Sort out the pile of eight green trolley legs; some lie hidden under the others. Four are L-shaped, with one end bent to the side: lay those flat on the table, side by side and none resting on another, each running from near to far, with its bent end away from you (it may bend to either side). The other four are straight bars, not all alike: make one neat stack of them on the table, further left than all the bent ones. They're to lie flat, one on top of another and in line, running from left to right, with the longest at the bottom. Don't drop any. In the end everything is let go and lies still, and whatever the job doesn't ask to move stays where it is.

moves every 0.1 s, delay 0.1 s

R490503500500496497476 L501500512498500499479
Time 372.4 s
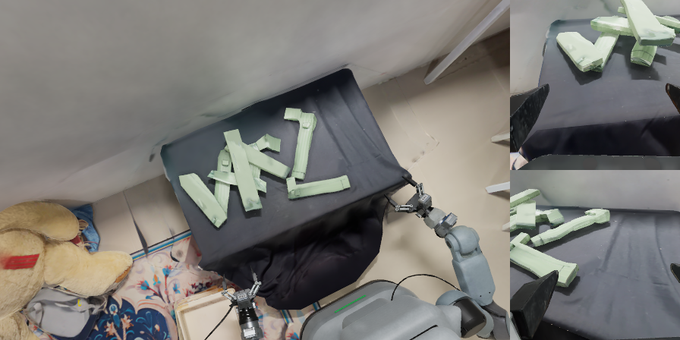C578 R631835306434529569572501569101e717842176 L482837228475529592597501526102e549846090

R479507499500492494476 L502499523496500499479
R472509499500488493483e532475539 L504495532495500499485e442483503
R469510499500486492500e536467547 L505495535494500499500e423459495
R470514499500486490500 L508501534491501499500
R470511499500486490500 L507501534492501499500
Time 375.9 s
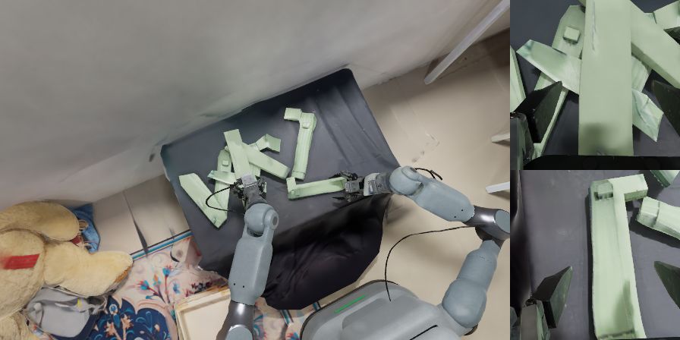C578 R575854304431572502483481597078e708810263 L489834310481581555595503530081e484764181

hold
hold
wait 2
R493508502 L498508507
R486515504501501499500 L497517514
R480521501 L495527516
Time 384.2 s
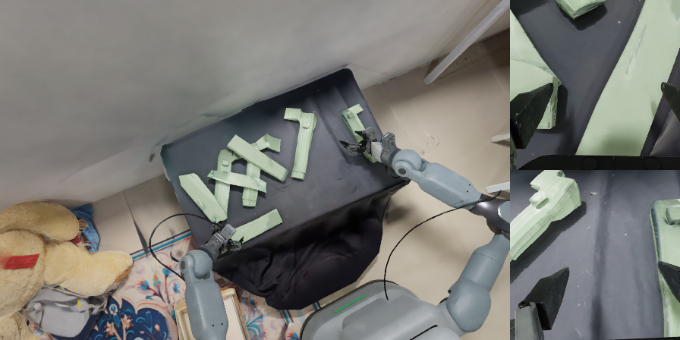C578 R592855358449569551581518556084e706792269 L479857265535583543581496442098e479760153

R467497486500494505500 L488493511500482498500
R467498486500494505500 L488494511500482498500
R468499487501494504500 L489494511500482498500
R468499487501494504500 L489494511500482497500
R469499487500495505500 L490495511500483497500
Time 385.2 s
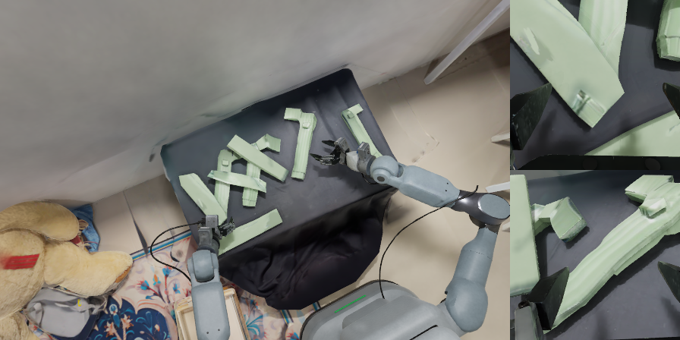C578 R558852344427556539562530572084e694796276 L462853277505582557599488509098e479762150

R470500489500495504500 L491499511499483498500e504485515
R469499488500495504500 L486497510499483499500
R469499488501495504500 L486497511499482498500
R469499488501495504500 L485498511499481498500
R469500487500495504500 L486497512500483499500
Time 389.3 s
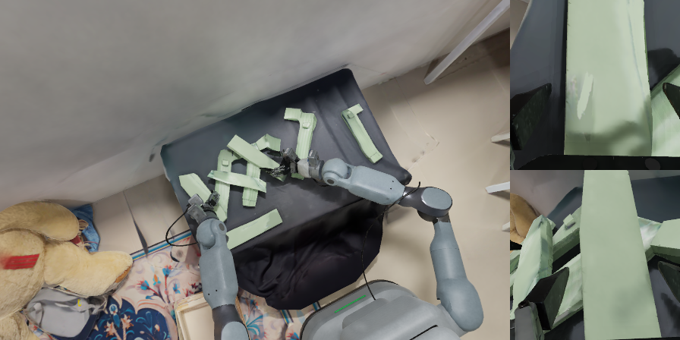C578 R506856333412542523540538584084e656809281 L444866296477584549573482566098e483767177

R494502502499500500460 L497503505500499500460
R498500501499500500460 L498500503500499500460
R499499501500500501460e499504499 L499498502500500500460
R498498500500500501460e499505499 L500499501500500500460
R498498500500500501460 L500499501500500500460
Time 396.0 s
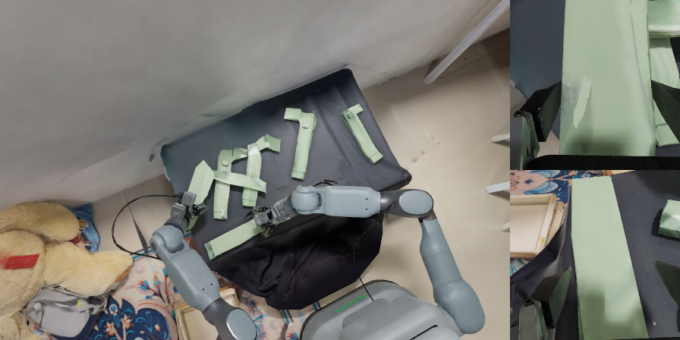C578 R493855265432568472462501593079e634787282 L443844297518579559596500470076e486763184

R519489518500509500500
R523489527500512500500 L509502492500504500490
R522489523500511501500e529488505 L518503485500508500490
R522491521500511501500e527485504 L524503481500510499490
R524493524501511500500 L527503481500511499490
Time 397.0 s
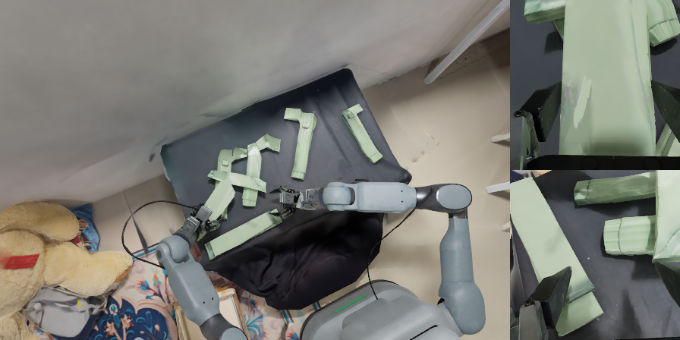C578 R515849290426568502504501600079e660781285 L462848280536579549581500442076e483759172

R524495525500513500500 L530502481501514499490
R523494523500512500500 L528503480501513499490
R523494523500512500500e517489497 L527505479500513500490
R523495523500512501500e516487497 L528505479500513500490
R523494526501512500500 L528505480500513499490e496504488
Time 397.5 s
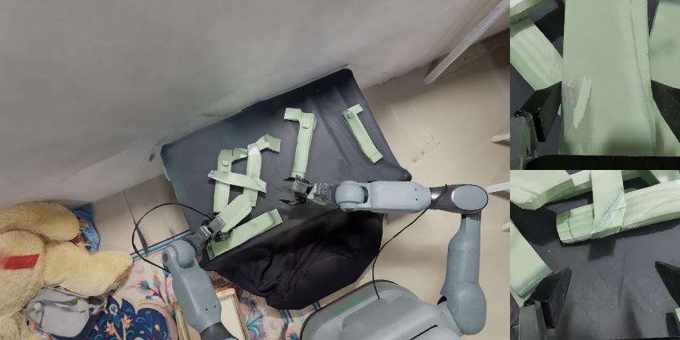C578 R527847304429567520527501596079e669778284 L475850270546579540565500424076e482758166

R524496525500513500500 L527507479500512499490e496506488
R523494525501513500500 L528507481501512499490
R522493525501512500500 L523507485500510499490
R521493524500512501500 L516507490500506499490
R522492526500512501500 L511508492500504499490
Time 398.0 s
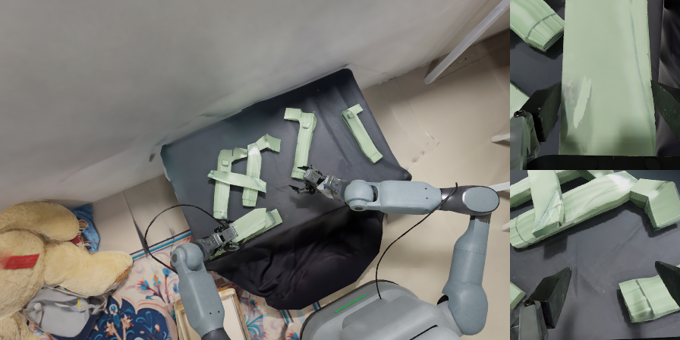C578 R539846317436568536549500587079e676776283 L486854261553579531551500414076e481759163

R523493525500512500500e510493497 L511508491500505499490
R522493525501512501500e508492497 L508509494500504500490
R523493526501512500500 L506510496
R524496526500512500500 L504511497
R522494527500511501500 L503510498
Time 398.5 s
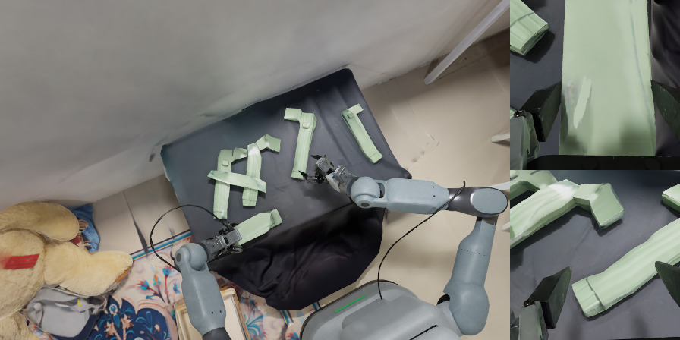C578 R550844329444568548565500576079e680775281 L489858259554579528546499411076e480760163

R514495517500507500500 L502506499
R512494514501506500500 L502504499
R512494515501506501500 L501504500
R513494516500506501500 L502504500
R509495512500505500500 L501502500
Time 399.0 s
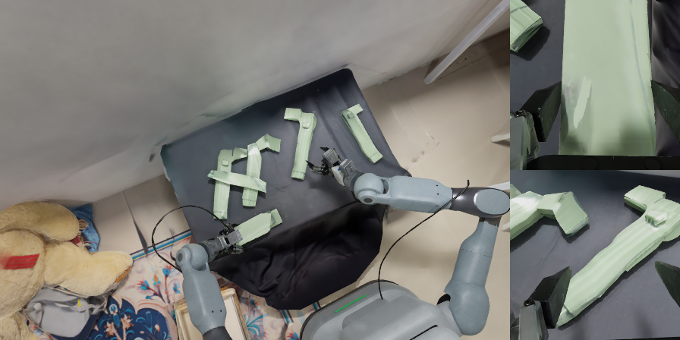C578 R558843338452567556575500566079e682775281 L489861258555579528546499411076e480761163

R507495510500504500500
R506495508500503501500
R506495508501503501500
R506496508501503501500
R505497507500502501500
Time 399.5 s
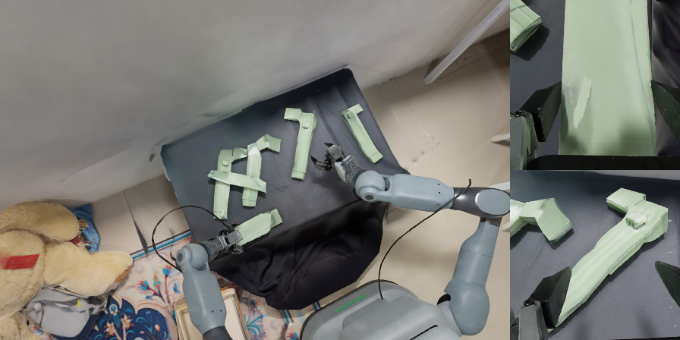C578 R561842342455567559579500561079e683775281 L489861259555579528546499411076e480761163

R506497507500503500500
R506497507
R502496504
R501496502
R501497502
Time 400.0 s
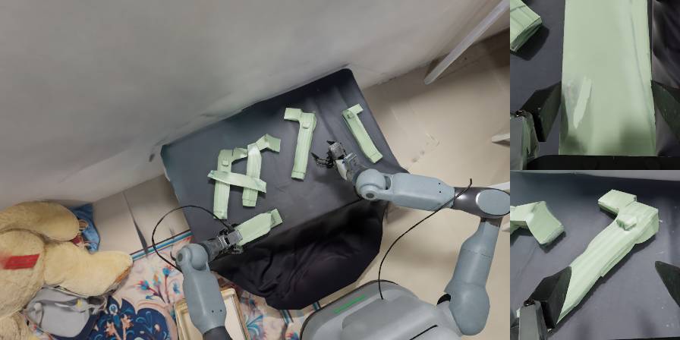C578 R563842344456567560581500559079e683775280 L489861259555579528546499411076e480761163

R500497502
R500497501
R500497501
R500498501
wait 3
L500500500500500500517
L500500500500500500517
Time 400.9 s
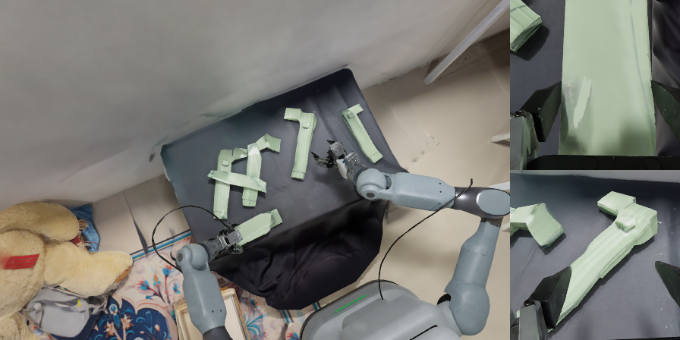C578 R563841345456567560581500559079e684774280 L489861259555579528546499411077e480761163

L501491500500500500515
L500482500500500500505
L499477505500492499500
L499477509500484499500
L501483510499482498500
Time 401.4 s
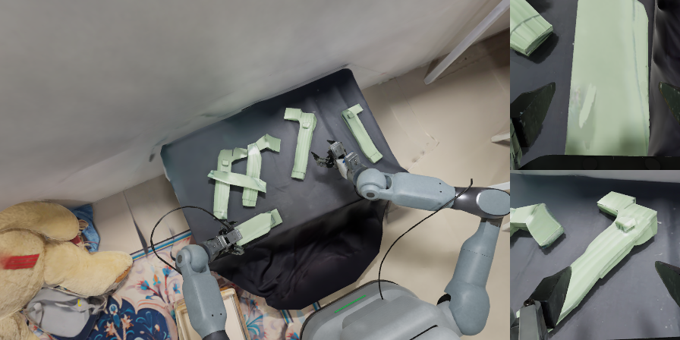C578 R563841345456567560581500559079e684774280 L489855260553579532554498416092e480759160

L503487512499482498500
L502492512499482498484e498503480
L503492513500482498484e498506480
L504492514500482498488
L504492513499482498500
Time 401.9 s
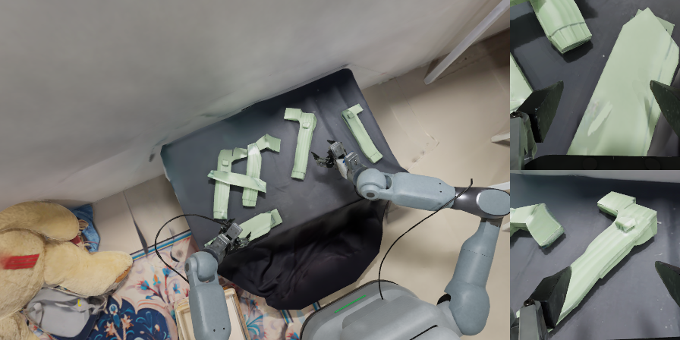C578 R563841345456567560581500559079e684774280 L489851268539578549582495443077e480759149

L503492513499482498500
L503493513499483499500
L504493513500483499500
L504493513500482498500
L504494512499482498500
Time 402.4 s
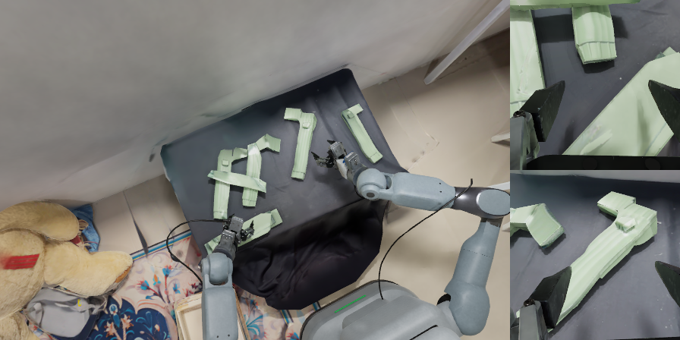C578 R563841345456567560581500559079e684774280 L488848275524578558596492472077e480759146

L504495513499483498500
L504496512499483498500
L504496512499483499500e503488512
L505496513499483499500e505484517
L503495513499482499500
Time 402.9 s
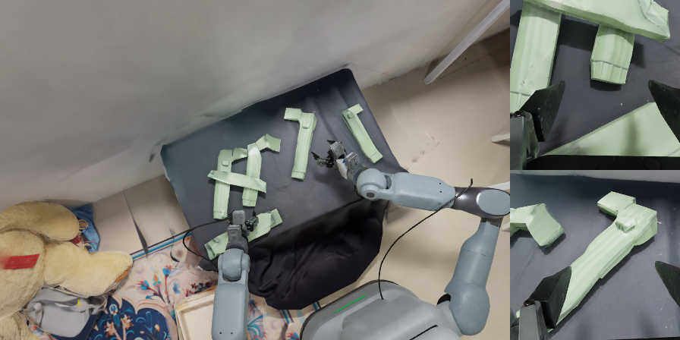C578 R563841345456567560581500559079e684774280 L489846282504578562599488510077e480757150

L501496513499482499500
L503496514499483499500
L503497514499482498500
L503496514499482499500
L501496515499482499500
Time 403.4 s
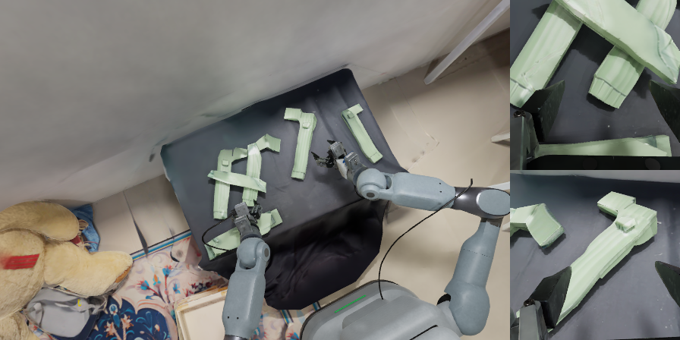C578 R563841345456567560581500559079e684774280 L489845288486580559590486541077e483753161

L500495516500482499500
L499495516500482499500e503510527
L500495516500482499500e501518527
L501496517500482497500
L501495517500482498500
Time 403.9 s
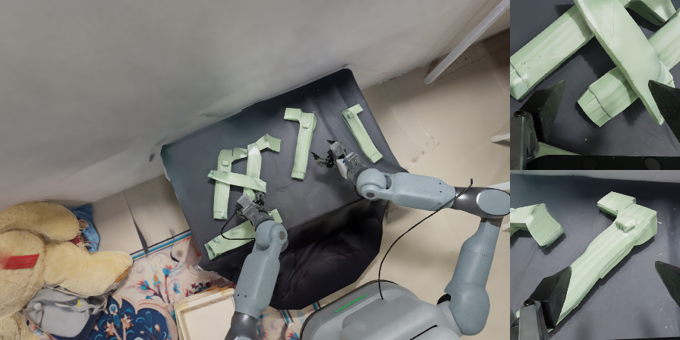C578 R563841345456567560581500559079e684774280 L490843295468582548568484571077e486755177

L498493518500481499500e508518532
L499494518500481498500e507525533
L500497517500482497500
L499496515500485498500
L498495513500488499500e508519522
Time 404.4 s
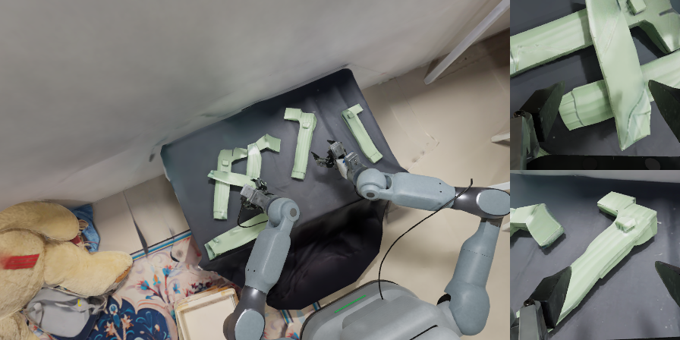C578 R563841345456567560581500559079e684774280 L490842302458583536544484589077e491761192

L496497508500493500500e500524511
L500500507501494498500
L500498507501493499500
L500496509500492500500
L499497508500492499500e509516516
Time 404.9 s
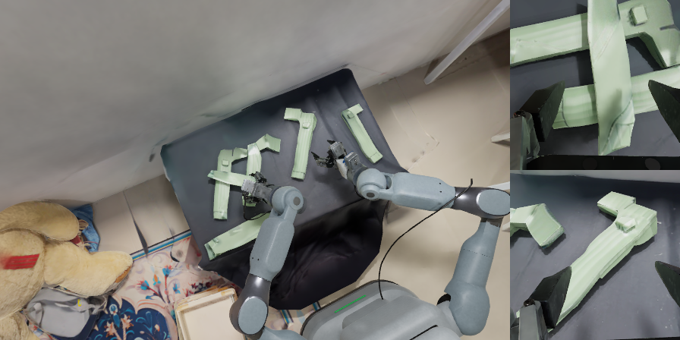C578 R563841345456567560581500559079e684774280 L490841306453584528529485594077e494768200

L497497508500493499500e506519512
L499501505500496498500
L499499503
L498498501
L498499501
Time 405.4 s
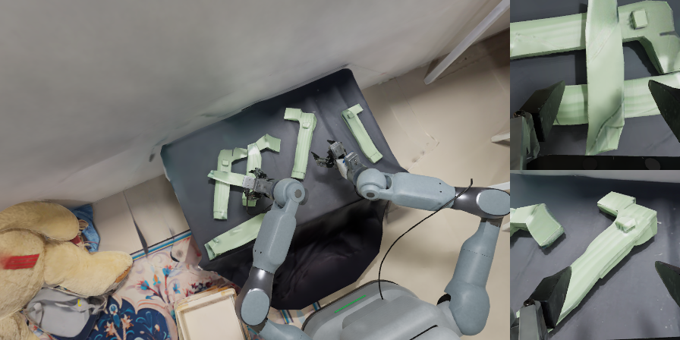C578 R563841345456567560581500559079e684774280 L490840307453584525523485596077e496772204

L498499501
L498498501
L499499501
hold
L494508503
L489518506
L486527505
L485529506e500525503
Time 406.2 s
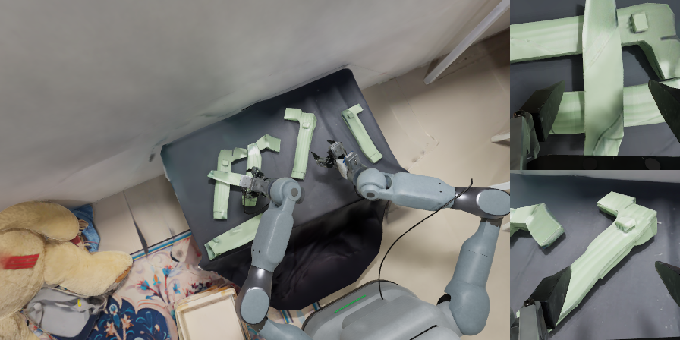C578 R563841345456567560581500559079e684774280 L486846310453584526524484596077e497775204

L486526505e500526503
L491523504
L494515504
L495510503
L497506501500499500460
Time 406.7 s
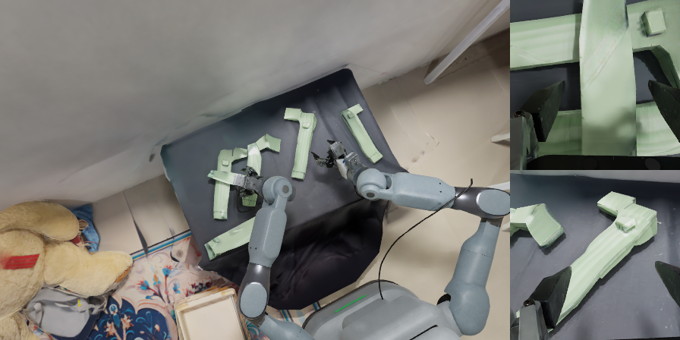C578 R563841345456567560581500559079e684774280 L481855312453584525523484596077e497782205

L499503500500500500460
L500501500500500500460
L500501500500500501460
L500501500500500501460
L501501500500500500460
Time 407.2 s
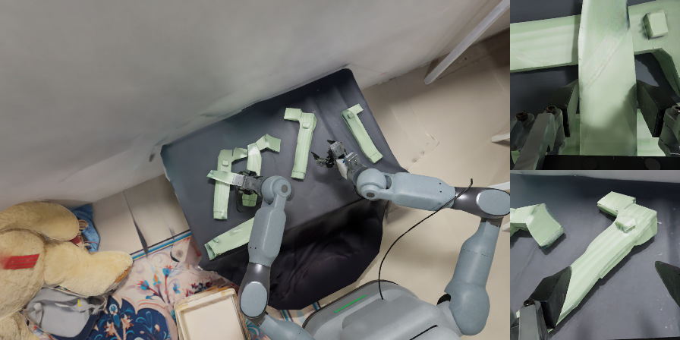C578 R563841345456567560581500559079e684774280 L480856312452584525523484596049e497783205

L502492499
L502484498
L499473495e495495493
L497469491e492494490
L500481495
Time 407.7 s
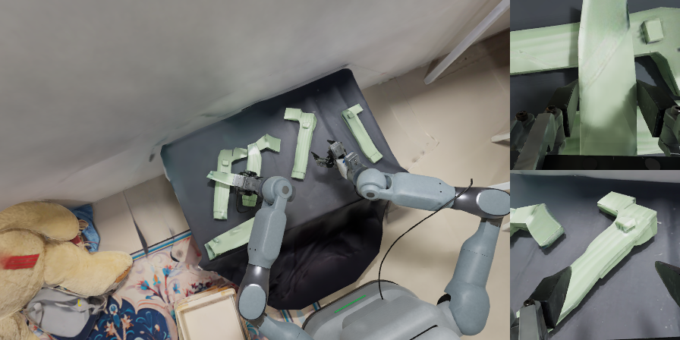C578 R563841345456567560581500559079e684774280 L480848309452584524522485596049e496781204

L501492500
L500498500
L500498500
L500498500
L499498500
L499498500
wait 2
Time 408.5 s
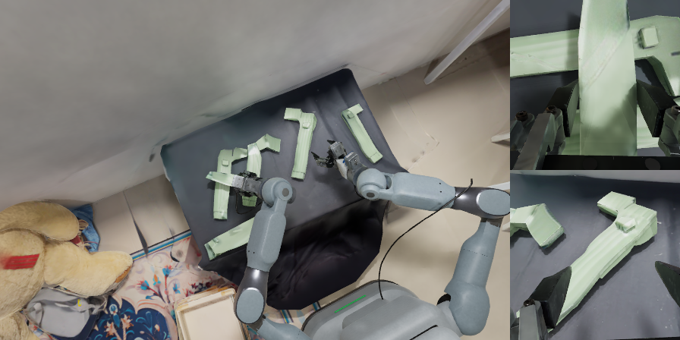C578 R563841345456567560581500559079e684774280 L481846309452584525523484596049e494780201

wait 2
L501499494500508501490
L501499487500516502490
L502500483501519502490
L506501484501520502490
L507500485500520502490
L506500485500520502490
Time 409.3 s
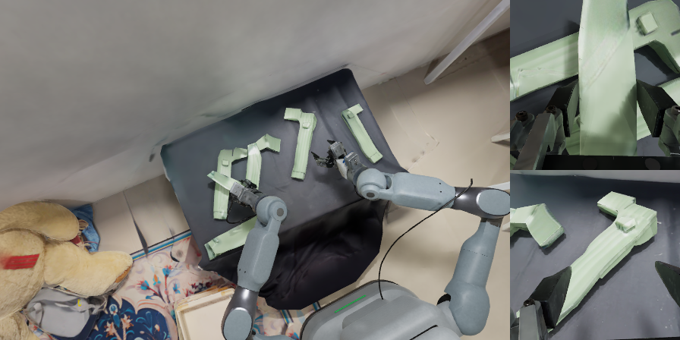C578 R563841345456567560581500559079e684774280 L481845303459582539549484585049e485780187

L505500485501519503490
L504501484501519503490
L506501485500520502490
L504500485500519502490
L503500486500518502490e493505469
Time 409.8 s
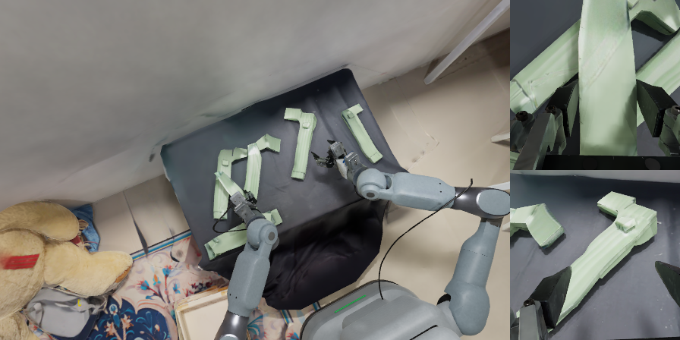C578 R563841345456567560581500559079e684774280 L482845296472580553577486562049e479780169

L503501485500518502490e495504470
L504502485500519501490
L503502484500519502490
L502500485501518502490
L503501485500518501490
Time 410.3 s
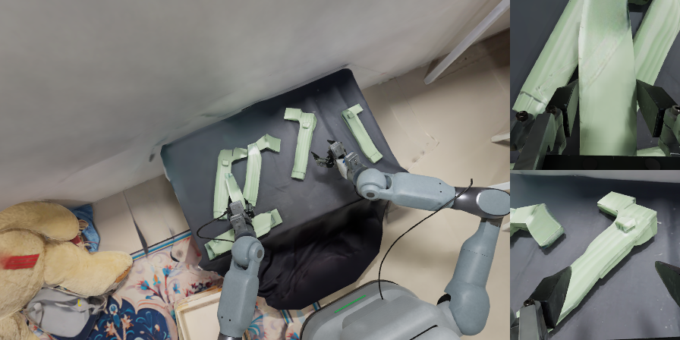C578 R563841345456567560581500559079e684774280 L484844288490578561595490528049e476779153

L503502485500518501490e502470482
L498501485500518503490
L495501484500517503490
L497502485500517502490
L497501485500518502490
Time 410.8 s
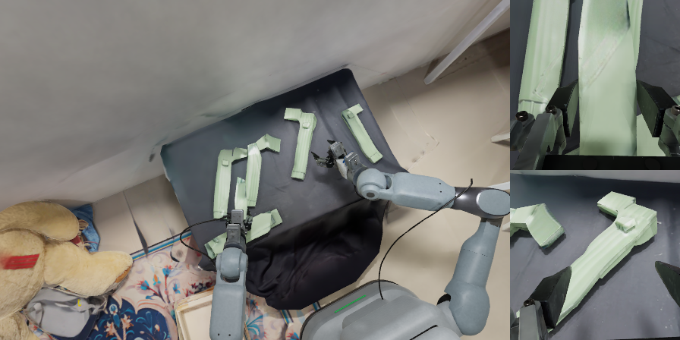C578 R563841345456567560581500559079e684774280 L486845281510578562599494492049e477771145

L497501485500517502490e502487494
L497500486500517502490e503484497
L497501486500517503490
L497501487501517502490
L498502486500518502490
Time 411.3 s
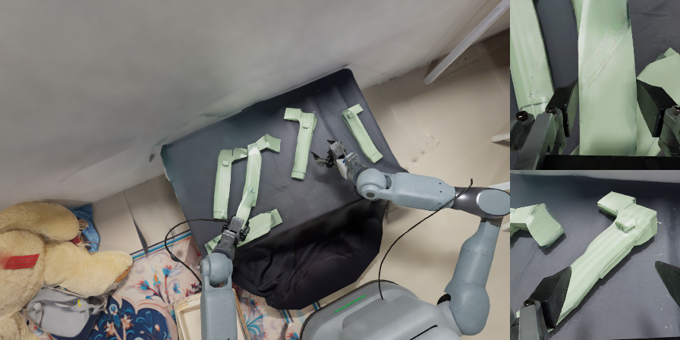C578 R563841345456567560581500559079e684774280 L488845273528578556591498458049e478767143

L497502486500517502490
L498501487501517502490
L497502486500517502490
L498502485500518502490
L498503486501518503490
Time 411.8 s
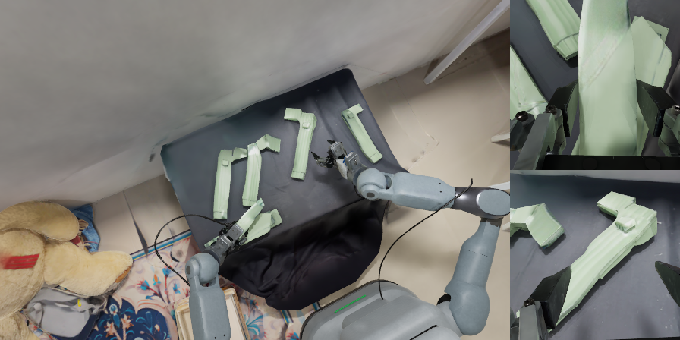C578 R563841345456567560581500559079e684774280 L489845266541579546574501432049e478766145

L497506485500518503490
L498510487499514502490
L497513492500508501490
L499513492500506500490
L500511493499505500490
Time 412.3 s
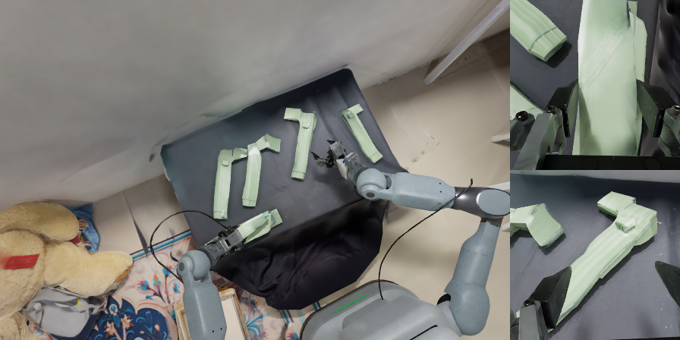C578 R563841345456567560581500559079e684774280 L489849259549579535553504415049e478766149

L499509495499504501490
L499508496499504501490
L500506497
L499507499
L499508499
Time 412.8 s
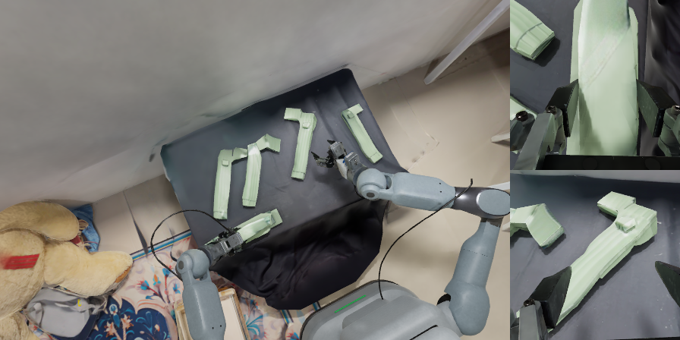C578 R563841345456567560581500559079e684774280 L489851258550580532548505413049e478766150

L499508499
L500505500
L500503500
hold
hold
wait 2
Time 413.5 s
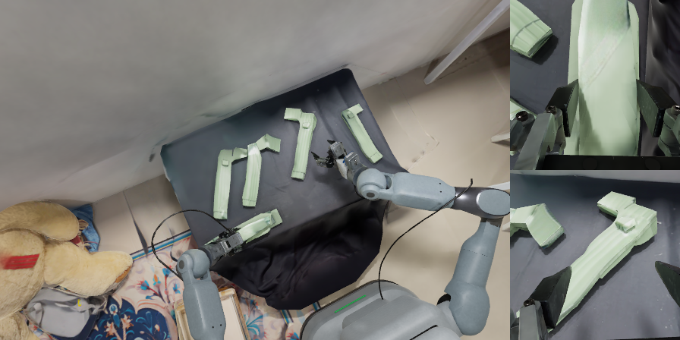C578 R563841345456567560581500559079e684774280 L489853257550580532548504413049e478767151

hold
hold
L499500500500500500517
L499499500500500500517
L500491500500500500515
L501483500500501500505
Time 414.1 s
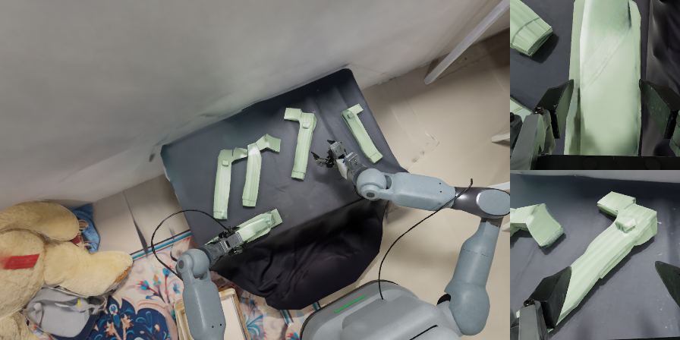C578 R563841345456567560581500559079e684774280 L488853257550581531549504413064e478766151

L502474510501495499500
L503470520501488498500
L503480514502493498500
L504491518502493498519
L504497527500487498519
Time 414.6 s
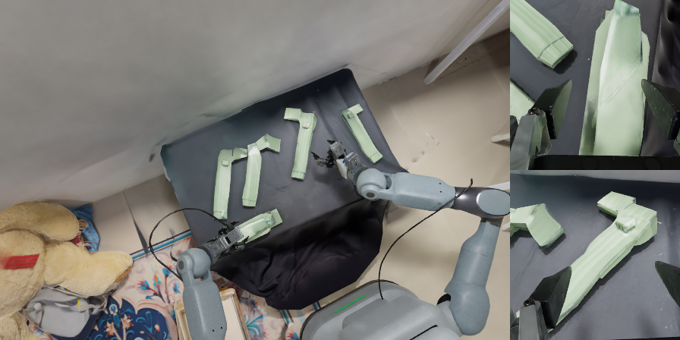C578 R563841345456567560581500559079e683774280 L489843265548578540561503420071e478764151

L508499532500486498513
L510501532501486497500
R495504502500508499500 L508505530500486497500
R490509504500516498500 L508506530500486497500
R483511500501516497500 L509505531501485497500e498512511
